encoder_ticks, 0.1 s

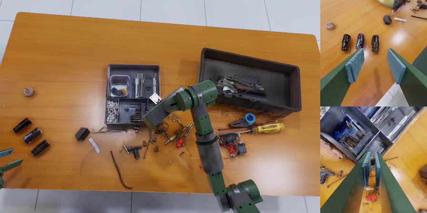R joints 138 -93 -105 -78 13 107 -18, 569 -152 82, 29 14 -95, 60 -80 7, 8. L joints -88 -64 102 -135 -41 83 15, 429 318 94, 43 -51 -75, -76 -65 0, 43. Camera 242 -58 918, 37 -12 -92, -9 -99 9
3620,993,852,1155,2201,3262,1846,8,1052,1315,3210,510,1576,2992,2220,43

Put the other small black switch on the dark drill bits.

3637,991,811,1185,2270,3226,1699,0,1052,1315,3210,510,1576,2992,2220,43
